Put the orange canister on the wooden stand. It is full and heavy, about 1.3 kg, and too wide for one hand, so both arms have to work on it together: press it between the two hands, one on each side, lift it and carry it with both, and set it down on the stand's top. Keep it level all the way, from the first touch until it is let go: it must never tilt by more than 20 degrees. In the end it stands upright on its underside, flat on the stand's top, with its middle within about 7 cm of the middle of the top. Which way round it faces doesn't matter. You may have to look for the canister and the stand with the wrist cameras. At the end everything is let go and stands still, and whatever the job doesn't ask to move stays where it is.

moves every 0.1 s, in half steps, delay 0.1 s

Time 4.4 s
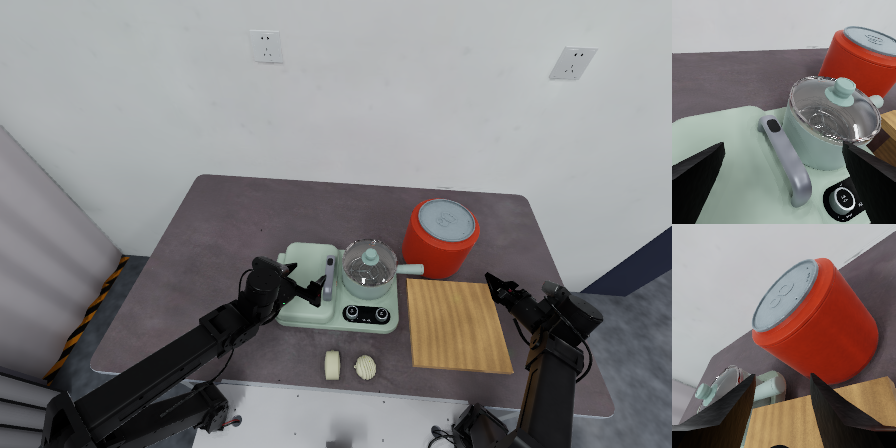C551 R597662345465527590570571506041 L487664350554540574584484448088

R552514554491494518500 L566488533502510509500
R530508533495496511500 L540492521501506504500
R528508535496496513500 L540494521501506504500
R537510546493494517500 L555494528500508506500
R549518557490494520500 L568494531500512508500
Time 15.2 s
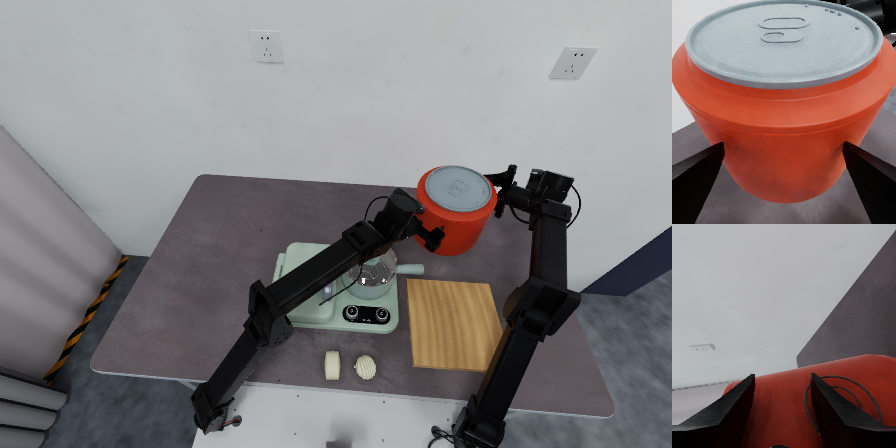C551 R603644411434522572511598481042 L562647381574534558561502421089

R421412410502468521500 L513392462523510469500
R421418403505468520500 L512410456520512472500
R500500500500500500500 L500500500500500500500
R500500500500500500500 L500500500500500500500
R497516510 L500496506
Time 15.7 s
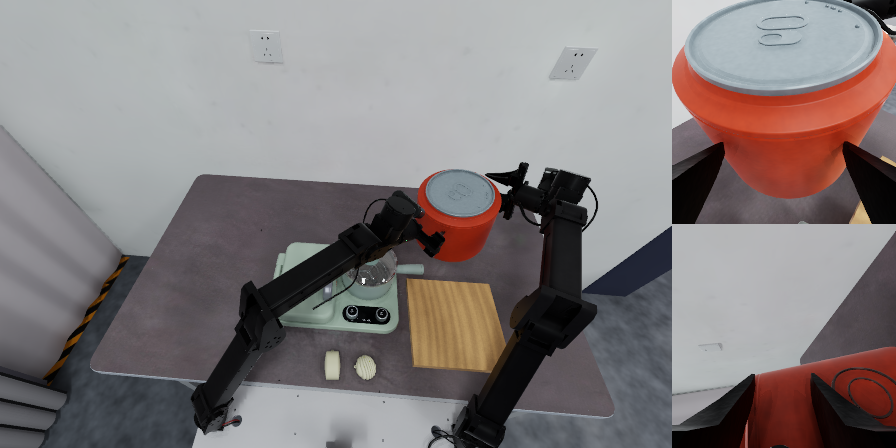C551 R600640405434521572510598481042 L561649377575538554558501419088

R503508503 L502484501504502495500
R534506513500516492500 L497484503
R562524517496524491500 L485510508496494507500
R564528518494526490500 L482514512496492507500
R561528519494526490500 L482518512496492507500
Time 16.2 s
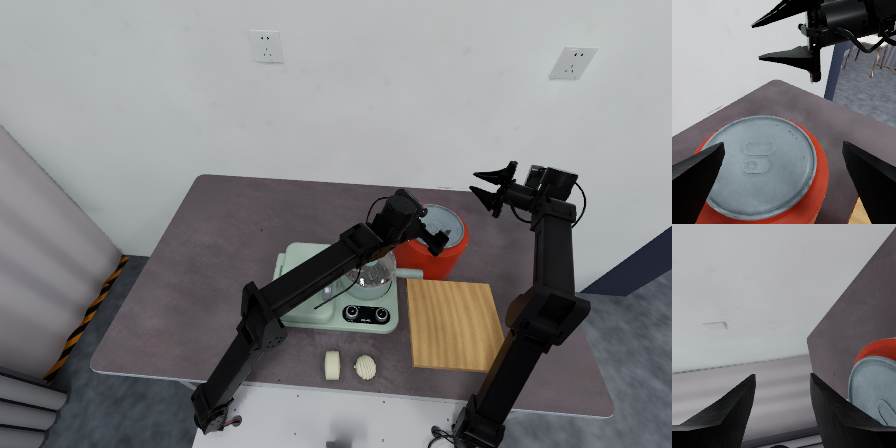C551 R595637403428518567509598483041 L564645375579532552555500416088

R559528519494524490500 L482520512495492509500
R549526518496522491500 L485512508496494507500
R531522515496516493500 L490502506
R518514511497510495500 L497502503
R511506505499506498500
